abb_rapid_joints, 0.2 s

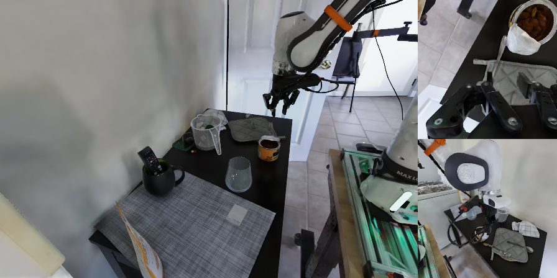R joints -21 -9 -10 -155 -15 148 40, 350 -218 159, -2 -12 -99, 84 54 -8, 37. Camera 315 571 530, 34 -76 -55, -92 -38 -4
MoveAbsJ [-20.6,-9.4,-9.7,-155.0,-15.0,147.9,39.6], vmax, fine, tool0;
g_MoveTo 37.5;

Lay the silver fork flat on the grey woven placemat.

MoveAbsJ [-21.7,-1.4,-10.4,-154.1,-12.8,156.4,45.9], vmax, fine, tool0;
g_MoveTo 38.4;
